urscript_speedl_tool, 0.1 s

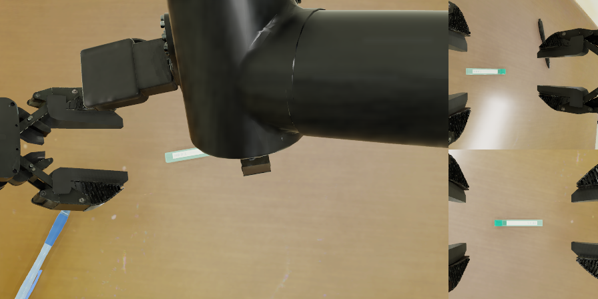R -115 771 231, -11 99 -1, -13 0 99, 49. L -256 777 213, 76 64 9, 12 0 -99, 50. Camera 846, -17 95 25, 98 18 0

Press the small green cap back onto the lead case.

halt
